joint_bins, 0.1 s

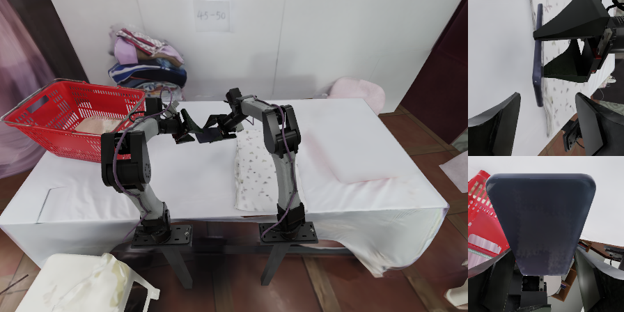R joints 22 120 99 -44 -34 85, 400 68 141, 12 65 -75, -79 -40 -47, 68. L joints 4 85 58 -18 47 -24, 357 121 179, 54 -69 -48, -15 -64 76, 65. Camera -338 -4 799, 68 -4 -74, -3 -100 2

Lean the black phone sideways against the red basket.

128 128 128 128 128 128 80 128 129 128 129 128 128 188
